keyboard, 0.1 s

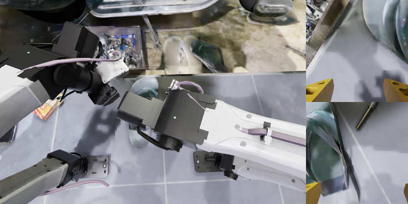R 41 447 87, 2 96 26, 90 9 -43, 94. L -140 444 188, 18 95 26, 63 9 -77, 55. Camera 719, 2 95 30, 100 -2 0

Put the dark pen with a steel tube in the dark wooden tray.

R> d11 r3 w7 e2 j1 L> d11 f1 s1 e1 l1 x1
